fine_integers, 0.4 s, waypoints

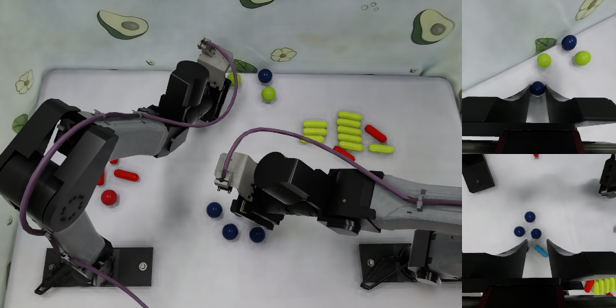R 110 18 81, 20 66 -72, 95 -30 0, 44. L 363 82 23, 71 -41 -57, -50 -86 0, 33. Camera -52 54 819, 33 -1 -94, -1 -100 0
11037,1799,8083,-20681,-15173,-8238,4418,36301,8159,2328,24980,-6771,13059,3295

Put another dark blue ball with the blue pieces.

15922,-6272,9083,-22483,-14490,-7424,3148,37294,7644,5328,25019,-6719,13065,0
